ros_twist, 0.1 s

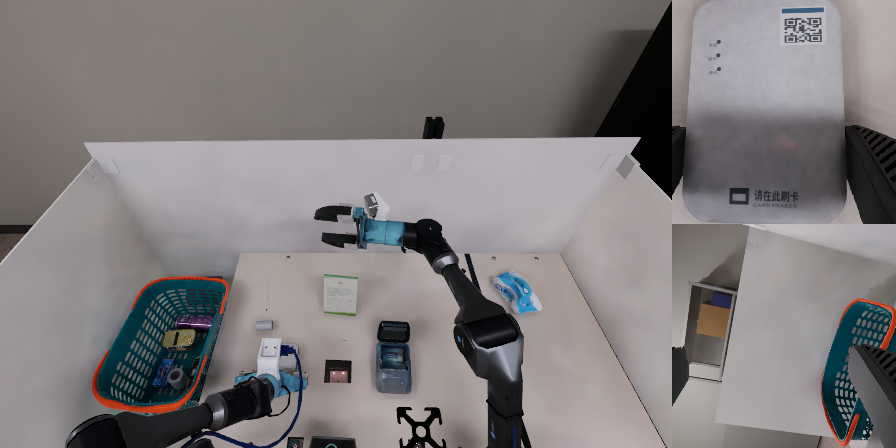R 456 69 471, 18 98 -5, 25 -9 -97, 94. L 215 187 172, 50 0 -86, -1 -100 -1, 88. Camera -128 9 1074, 70 3 -71, 2 -100 -3

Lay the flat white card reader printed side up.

right_twist: {linear: {x: 0.000, y: 0.000, z: 0.000}, angular: {x: 0.00, y: 0.00, z: 0.00}}
right_gripper: {position: 0.094}
left_twist: {linear: {x: -0.002, y: -0.012, z: 0.003}, angular: {x: 0.00, y: 0.00, z: 0.00}}
left_gripper: {position: 0.047}
